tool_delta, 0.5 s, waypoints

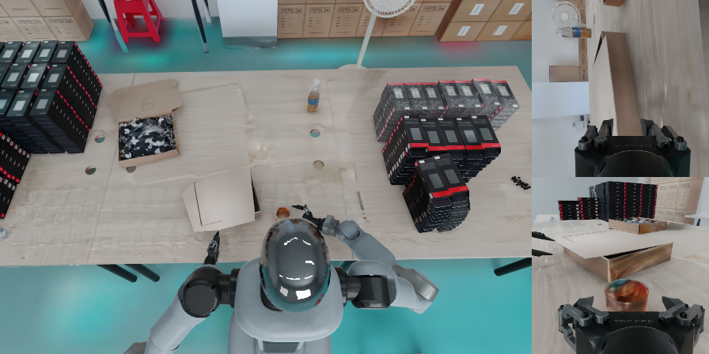R 81 1391 558, -86 31 40, 42 -1 91, 101. L -233 1389 457, 15 31 94, -5 95 -31, 43. Camera 1437, -1 88 48, 100 1 0

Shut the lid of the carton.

R520497474501501499499 L498486466499501499499
